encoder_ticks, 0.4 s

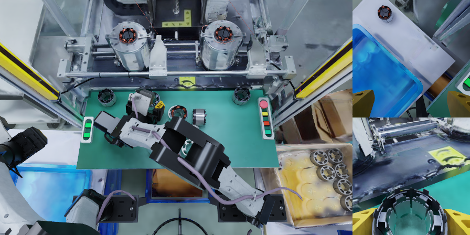R joints 61 136 90 -32 70 77, 357 91 259, 85 -39 -35, -42 -91 -1, 60. L joints 54 65 50 -50 7 12, 168 433 356, 34 28 -90, 65 -76 0, 73. Camera 45 -3 944, 34 1 -94, -1 -100 -1
2737,3599,3077,1687,2840,2921,60,2661,2783,2612,1484,2123,2190,73

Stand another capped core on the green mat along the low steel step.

2720,3615,3085,1734,2830,2880,20,2661,2783,2612,1484,2123,2190,74
